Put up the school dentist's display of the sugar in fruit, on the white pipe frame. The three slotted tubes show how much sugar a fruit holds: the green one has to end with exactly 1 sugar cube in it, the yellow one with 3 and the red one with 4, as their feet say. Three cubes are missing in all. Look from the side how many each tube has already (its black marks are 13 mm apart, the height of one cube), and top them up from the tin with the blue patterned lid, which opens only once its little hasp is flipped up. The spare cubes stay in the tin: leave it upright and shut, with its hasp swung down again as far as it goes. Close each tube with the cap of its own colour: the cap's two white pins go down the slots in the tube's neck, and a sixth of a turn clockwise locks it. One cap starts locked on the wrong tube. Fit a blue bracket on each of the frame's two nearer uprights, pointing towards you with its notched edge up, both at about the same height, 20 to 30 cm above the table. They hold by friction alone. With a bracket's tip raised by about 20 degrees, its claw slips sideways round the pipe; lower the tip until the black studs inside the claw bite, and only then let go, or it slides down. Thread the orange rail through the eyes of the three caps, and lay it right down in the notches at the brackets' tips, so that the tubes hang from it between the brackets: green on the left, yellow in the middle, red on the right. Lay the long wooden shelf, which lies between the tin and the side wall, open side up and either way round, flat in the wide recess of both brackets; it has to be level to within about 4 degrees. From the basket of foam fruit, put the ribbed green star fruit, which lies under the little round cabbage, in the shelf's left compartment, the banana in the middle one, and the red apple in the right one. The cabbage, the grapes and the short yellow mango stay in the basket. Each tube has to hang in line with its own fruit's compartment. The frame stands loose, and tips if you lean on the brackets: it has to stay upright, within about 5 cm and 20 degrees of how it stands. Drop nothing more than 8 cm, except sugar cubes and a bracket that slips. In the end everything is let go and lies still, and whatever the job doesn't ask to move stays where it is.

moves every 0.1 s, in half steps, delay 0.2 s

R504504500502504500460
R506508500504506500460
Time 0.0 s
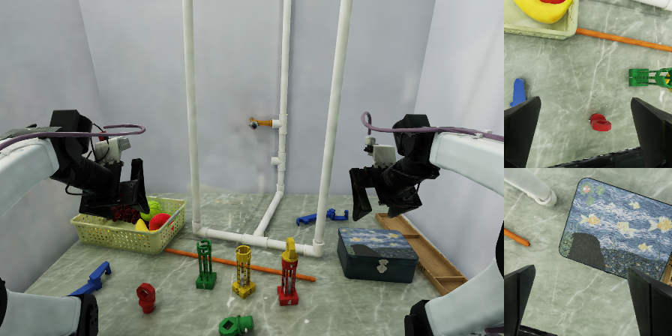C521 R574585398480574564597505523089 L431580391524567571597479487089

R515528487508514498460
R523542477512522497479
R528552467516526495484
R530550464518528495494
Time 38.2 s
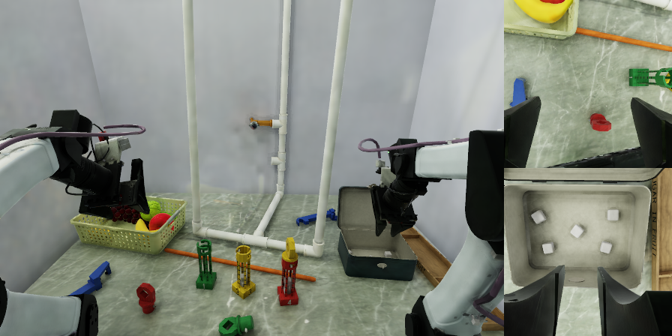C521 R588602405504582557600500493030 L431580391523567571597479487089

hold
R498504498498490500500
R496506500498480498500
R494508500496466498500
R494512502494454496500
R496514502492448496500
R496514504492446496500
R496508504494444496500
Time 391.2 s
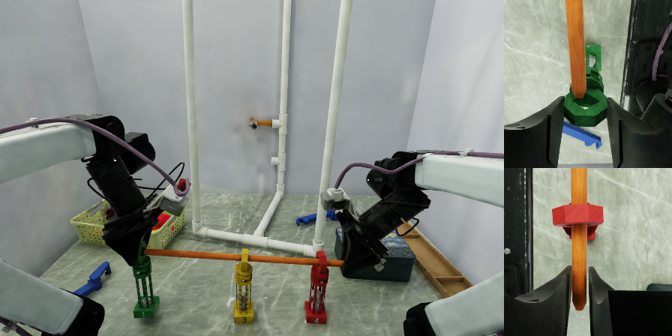C521 R547598365430572500499499600012 L446591365537593498499498400038

L522506509
L529506511
L531504513504500494490
L537504514504500490490
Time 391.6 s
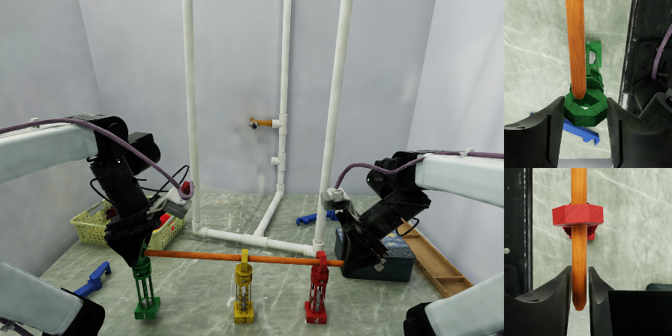C521 R547598365430572500499499600012 L446591364533595498500498400038

L543504516503502488490
L545502516505502488490
L500500500500500500490
R496502498 L500500500500500500490
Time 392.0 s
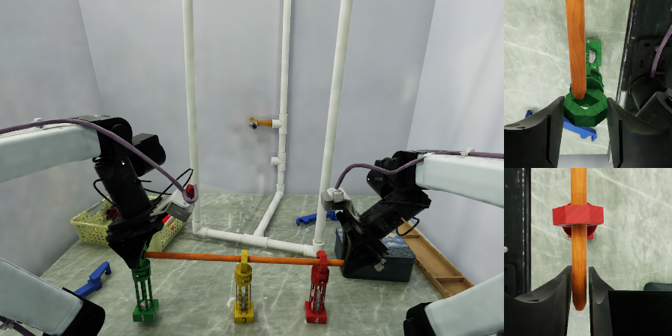C521 R547598365431572501498497600012 L446592363529596498501497400038

R496502498
R496502496
R496502496494502502490 L500498502502502496490
R498502496494502502490 L498498504502504494490
R498502496 L494496508504504490490
R498502496 L493494510505506488490
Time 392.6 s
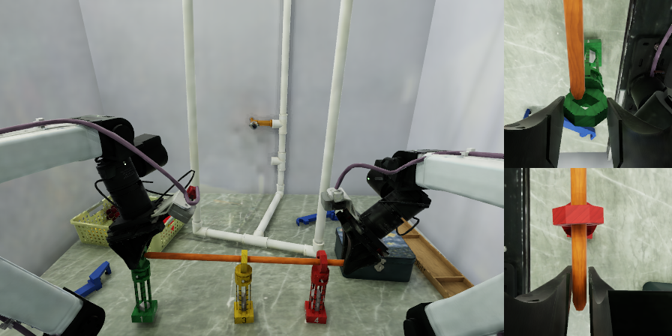C521 R547598366431572501499498600012 L446592363529596498502497400038

L493494510505506486490
L494494506505508488490
L496494504505510488490
L500496502504510492490
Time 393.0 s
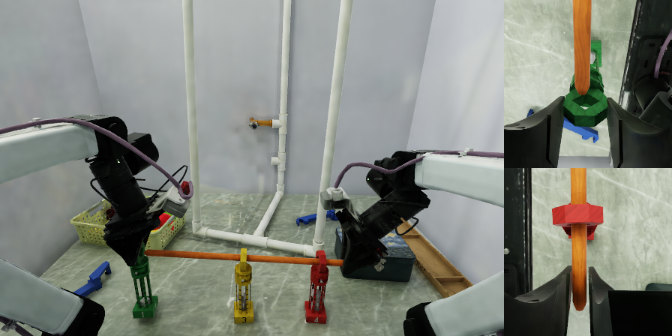C521 R547598365430572500500499600012 L444591366534594500503499400038

L502498498504508494490
L506498498502508496490
L504498496502506496490
L504498498
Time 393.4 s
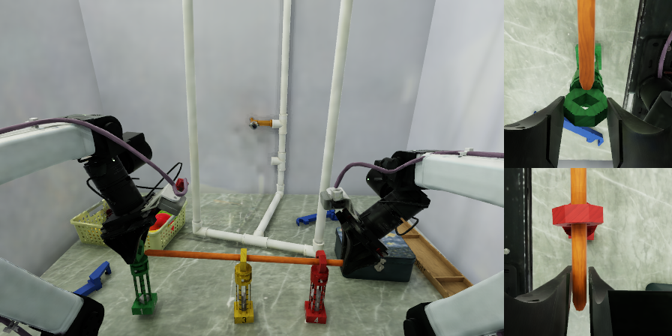C521 R547598365430572500500499600012 L444591367536593500501500400038

L504498498
hold
hold
hold
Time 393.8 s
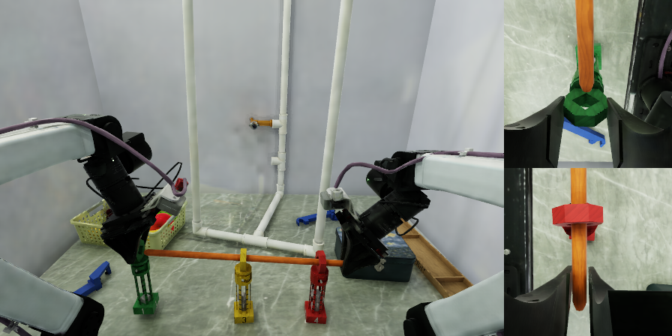C521 R547598365430571500500500600012 L444591366537593500499501400038

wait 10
L504504500
L508504500
L514506499
L516506499
L516506501
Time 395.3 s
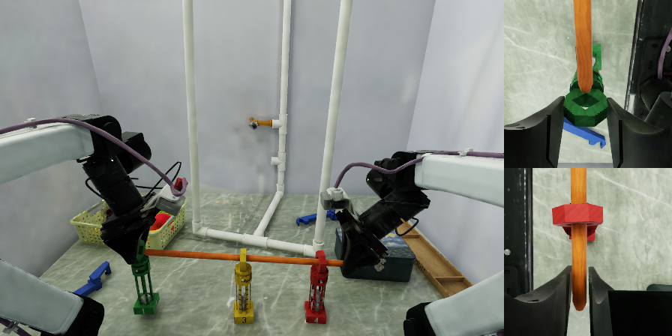C521 R547598365430571500500500600012 L445591366538593500498500400038

L518504507
L520504509
L523504511
L529502513
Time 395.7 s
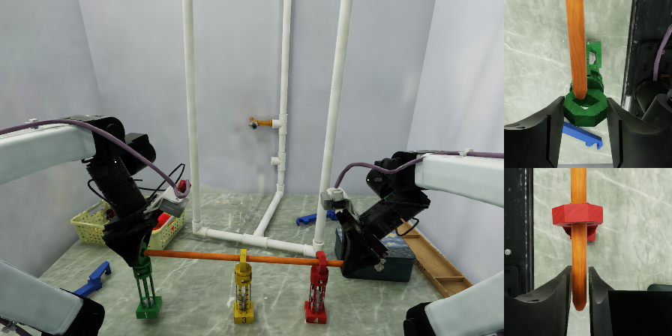C521 R547598365430571500500500600012 L446591365537593498498499400038

L533502512504498494490
L537502514504498492490
L541502514504500490490
L547502516503500488490
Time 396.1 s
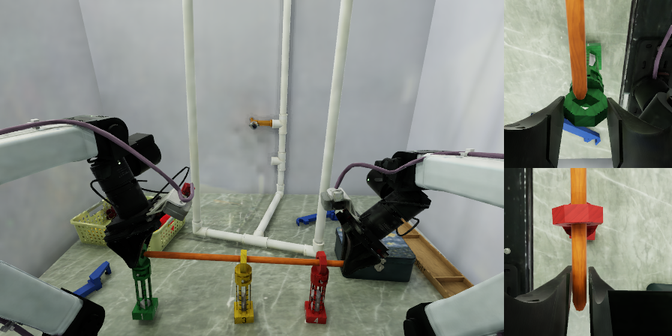C521 R547598365430572500499499600012 L446592364532595498499499400038

L500500500500500500490
L500500500500500500490
hold
hold
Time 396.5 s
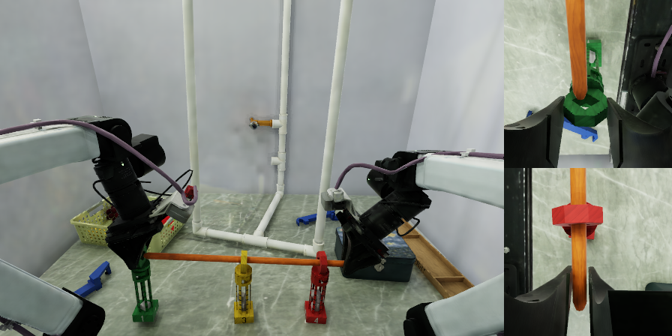C521 R547598365431572500499498600012 L446592363530595498500498400038

hold
L498498504502502496490
L494498508504502494490
L493498510504502492490
L491498510504504492490
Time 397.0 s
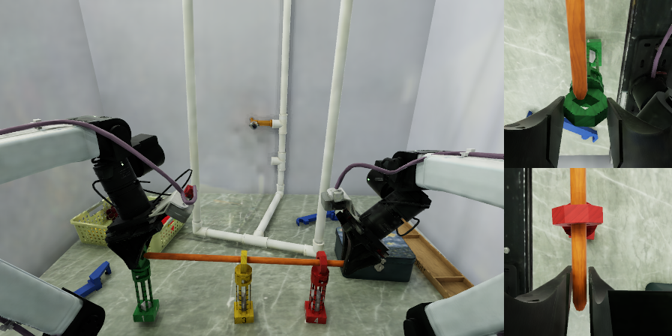C521 R547598365430572500499499600012 L446592364532595498501498400038

L491498510504506492490
L490498508502506492490
L494500504502506494490
L500500500500506498490
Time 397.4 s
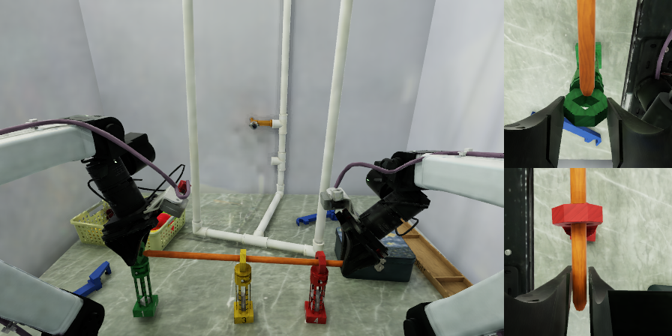C521 R547598365430571499499500600012 L444592366535593500501500400038

hold
hold
hold
hold
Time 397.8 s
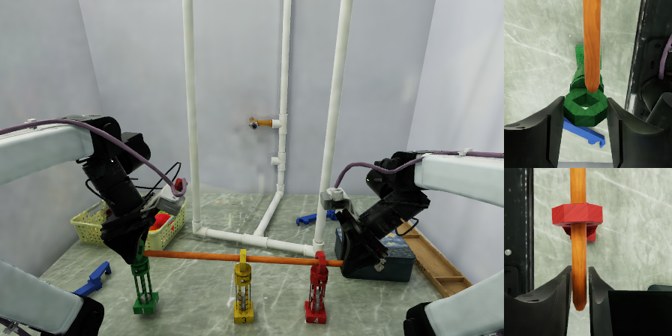C521 R547598365430571499499500600012 L444591367537593501500501400038

hold
hold
hold
hold
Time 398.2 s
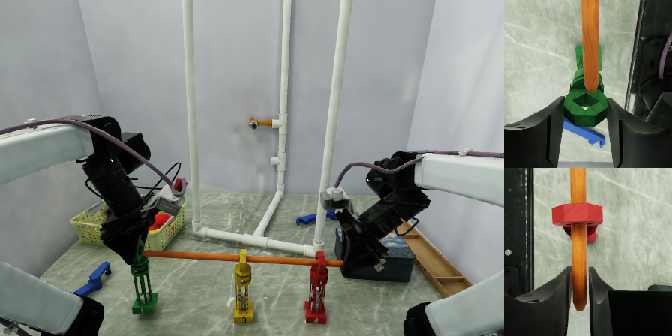C521 R547598365430571500499500600012 L444591366537593501499501400038

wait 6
L504498498
L508498494
L510498494
L510496494
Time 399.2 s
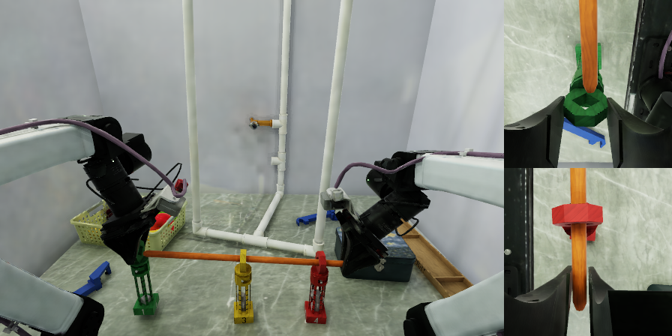C521 R547598365430571500499500600012 L445592366537593499498500400038

L506496496502494500490
L502498498502494500490
L498498500502494500490
L496498500502494500490
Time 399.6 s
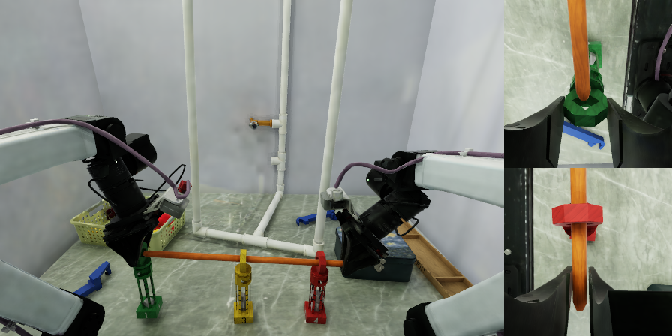C521 R547598365430571500499500600012 L446591365537593498497499400038

L496498502502494500490
L496498502502494500490
hold
hold
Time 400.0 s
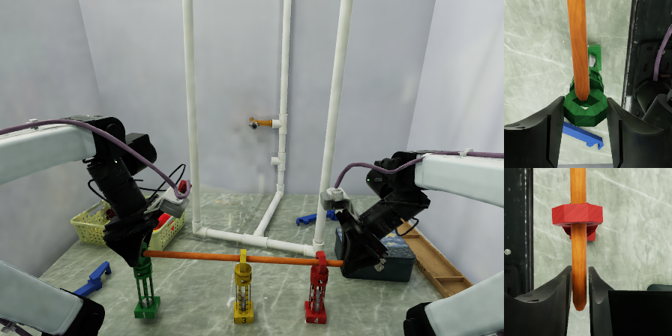C521 R547598365430571500499500600012 L446591365537593498498499400038

hold
hold
hold
hold
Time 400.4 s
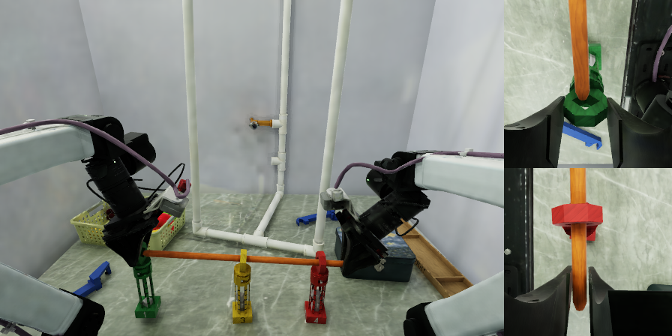C521 R547598365430572500499500600012 L446591364537593499499500400038

hold
hold
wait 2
L504502504
L508502506
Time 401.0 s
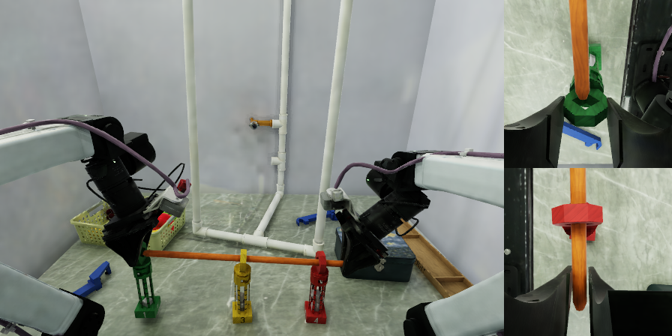C521 R547598365430572500499500600012 L446591364538593499499499400038

L514502505
L516502505
L518502503
L520504503
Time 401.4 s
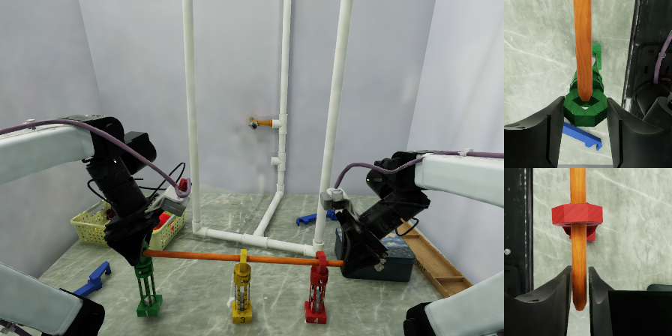C521 R547598365430572500499500600012 L447591365538593500500501400038

L522502503
L522502503
L520502503
L520502503
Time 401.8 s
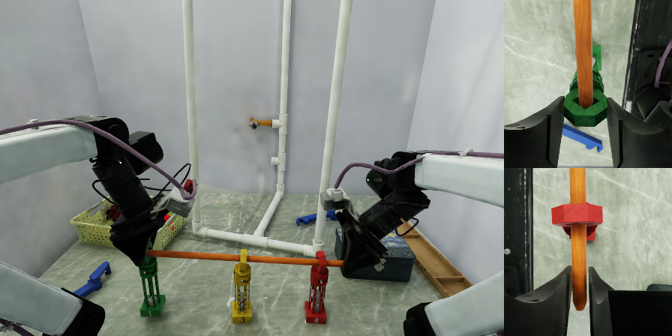C521 R547598365430572500499500600012 L450591365537593500499500400038

L520502505
L522502505
L522502505
L520502505
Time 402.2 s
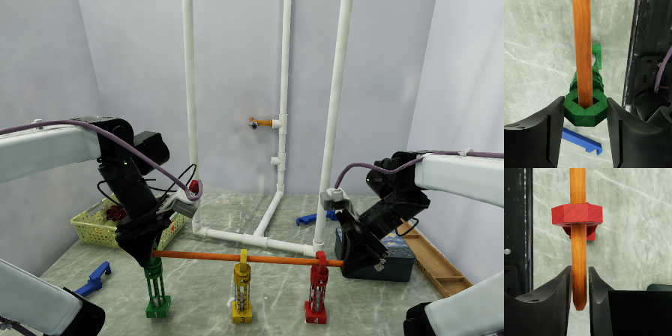C521 R547598365430572500499500600012 L452592365537593500499500400038

L520500507
L522500507
L522500507
L522500507
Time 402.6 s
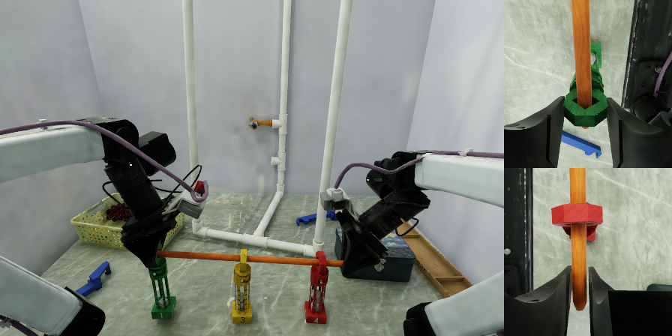C521 R547598365430572500499500600012 L455592365537593499499499400038

L522498509
L522498509
L524498509
L524496509
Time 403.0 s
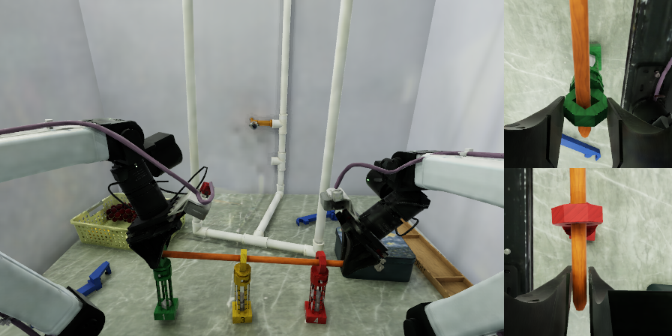C521 R547598365430572500499500600012 L457593364537593499499499400038

L524496509
L524494509
L526494509
L526492509
